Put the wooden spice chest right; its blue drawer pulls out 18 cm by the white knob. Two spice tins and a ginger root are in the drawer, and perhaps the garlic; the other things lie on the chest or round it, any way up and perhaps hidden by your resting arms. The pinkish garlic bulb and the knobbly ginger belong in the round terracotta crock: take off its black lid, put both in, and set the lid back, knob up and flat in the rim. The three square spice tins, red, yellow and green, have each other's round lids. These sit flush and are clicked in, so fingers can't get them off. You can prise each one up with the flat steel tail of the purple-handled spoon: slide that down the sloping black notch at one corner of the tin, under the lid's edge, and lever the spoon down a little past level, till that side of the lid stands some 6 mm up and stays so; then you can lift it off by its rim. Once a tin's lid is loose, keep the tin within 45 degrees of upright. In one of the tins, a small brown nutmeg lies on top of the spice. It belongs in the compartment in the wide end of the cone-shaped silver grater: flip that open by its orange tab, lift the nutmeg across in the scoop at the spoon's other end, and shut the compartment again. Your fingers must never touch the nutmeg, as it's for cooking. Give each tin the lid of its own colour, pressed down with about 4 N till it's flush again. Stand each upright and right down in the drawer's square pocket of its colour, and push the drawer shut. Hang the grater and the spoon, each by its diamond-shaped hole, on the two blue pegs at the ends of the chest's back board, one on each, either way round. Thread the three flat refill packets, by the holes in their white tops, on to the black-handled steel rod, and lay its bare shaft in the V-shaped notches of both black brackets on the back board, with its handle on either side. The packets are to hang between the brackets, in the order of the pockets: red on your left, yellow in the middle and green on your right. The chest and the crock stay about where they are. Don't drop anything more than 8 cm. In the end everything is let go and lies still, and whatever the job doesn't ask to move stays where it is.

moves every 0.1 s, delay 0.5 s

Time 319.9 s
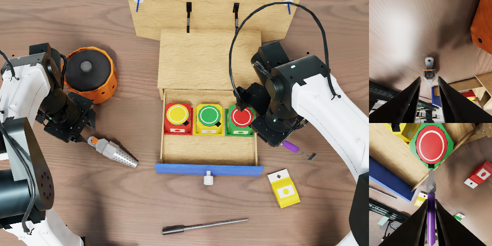C569 R542703320505600494573500569013 L439713324523596486549501587033

R498505501
R499506501498500500490
R499506501
R498506501
R499503500
hold
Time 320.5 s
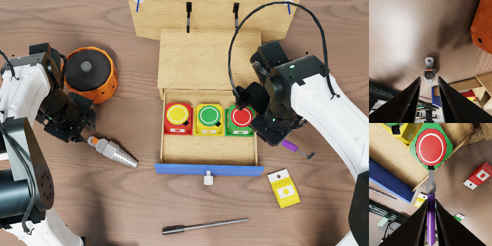C569 R541704321505600495572500569013 L439713324523596486549501587033

hold
hold
R499501499
R499502500501500501490
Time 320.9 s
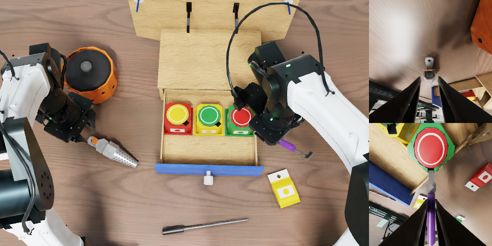C569 R541706321505600494572501569013 L439713324523596486549501587033

R499502500
R500502498
R501502496
R501502496
R501502496
R501502496
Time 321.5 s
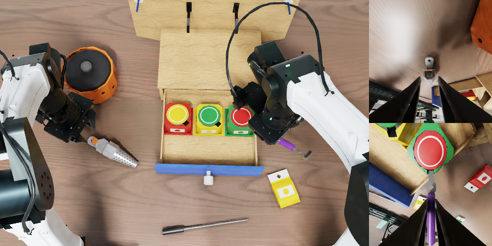C569 R540706322505600495572500569013 L439713324523596486549501587033

R502502496
R502501496
R501500497
R501499498
R501499498
R501499498
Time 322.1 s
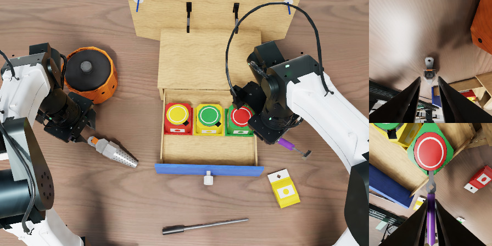C569 R540707322505600495572500569013 L439713324523596486549501587033

R501500498
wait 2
R500501499
R499502500
R497504501
R496505503500500501490
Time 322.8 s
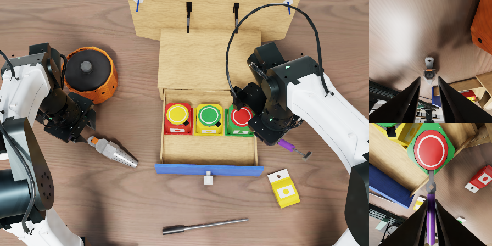C569 R541707322505600495572500569013 L439713324523596486549501587033

R495506504
R496505504
R496505504
R496505504
R496505504
R497505504
R497505504
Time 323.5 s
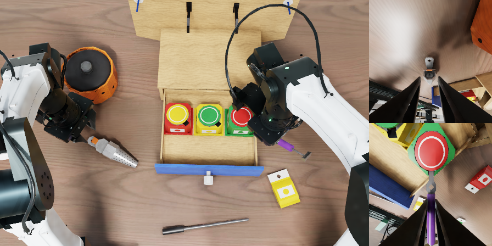C569 R540707322505600496572500569013 L439713324523596486549501587033

R497504503
R498503501
R498502501
hold
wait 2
